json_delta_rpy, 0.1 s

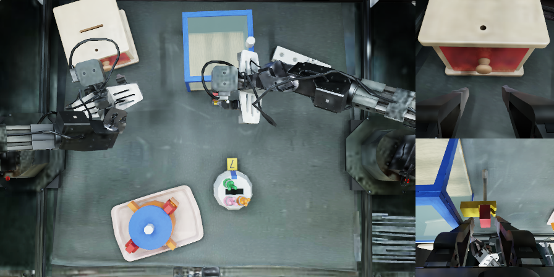R 137 -35 121, -1 62 -78, -100 -2 0, 30. L 176 237 79, 68 21 -70, 31 -95 1, 40. Camera 0 -2 870, 5 0 -100, 1 -100 0

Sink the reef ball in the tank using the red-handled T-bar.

{"right": {"rotation": {"roll": 0.0, "pitch": 0.0, "yaw": 0.4}, "grip": 0.00}}
